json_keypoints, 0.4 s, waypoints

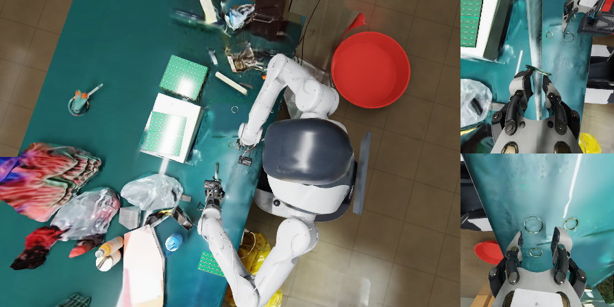R 209 -79 40, 1 19 -98, 100 -9 -1, 60. L 327 135 162, 6 -74 -67, -100 -8 0, 17. Camera 263 71 1505, 2 -7 -100, -99 -17 0
{"right": {"points": [208.2, -102.3, 158.1, 169.3, -75.7, 40.8, 248.8, -82.7, 40.0]}, "left": {"points": [318.8, 224.5, 242.2, 307.9, 133.8, 162.2, 345.2, 136.9, 162.3]}}

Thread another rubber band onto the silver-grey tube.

{"right": {"points": [201.4, -97.7, 148.4, 163.0, -76.3, 30.1, 241.2, -83.1, 29.5]}, "left": {"points": [318.8, 224.7, 242.0, 316.5, 134.8, 162.0, 336.4, 136.5, 162.0]}}
